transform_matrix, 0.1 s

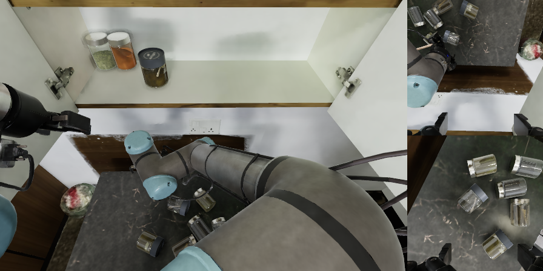R 412 170 393, 1 1 -100, -89 -46 -1, 88. L 375 299 785, 50 0 -87, -1 100 -1, 87. Camera 77 -2 1115, 65 -2 -76, -2 -100 1
right matrix: 0.458 -0.889 0.012 0.412 -0.889 -0.458 0.007 0.170 0.000 -0.014 -1.000 0.393; gripper: 0.088
left matrix: -0.868 -0.007 0.497 0.375 -0.009 1.000 -0.002 0.299 -0.497 -0.006 -0.868 0.785; gripper: 0.087

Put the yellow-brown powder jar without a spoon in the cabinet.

right matrix: 0.031 -1.000 -0.001 0.357 -1.000 -0.031 0.004 0.203 -0.004 0.000 -1.000 0.286
left gripper: 0.088
